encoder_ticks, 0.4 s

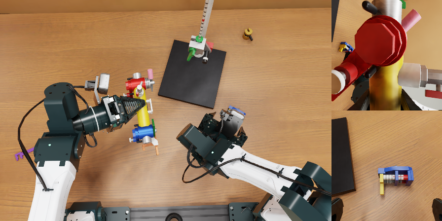R joints 48 88 36 -24 55 73, 273 -157 90, 70 -45 -55, -55 -84 0, 90. L joints -1 61 45 -19 64 -49, 266 96 285, 35 -90 -24, -5 -27 96, 28. Camera 34 43 928, 32 -1 -95, -3 -100 0
2596,3048,2460,1776,2674,2874,90,2040,2741,2562,1837,2778,1486,28

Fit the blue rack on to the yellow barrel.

2597,3096,2407,1879,2770,2878,91,2052,2743,2558,1825,2794,1481,0
